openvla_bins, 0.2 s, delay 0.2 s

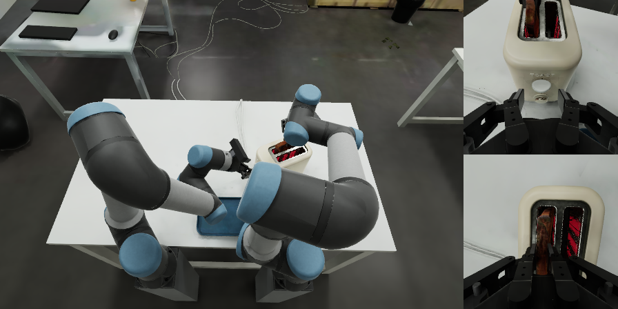R 232 -55 1065, -4 47 88, 43 81 -41, 14. L 75 46 1054, 65 15 75, 40 77 -50, 48. Camera 1065, 0 -54 -84

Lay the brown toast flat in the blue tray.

128 116 109 128 128 128 41 125 127 124 128 128 128 143
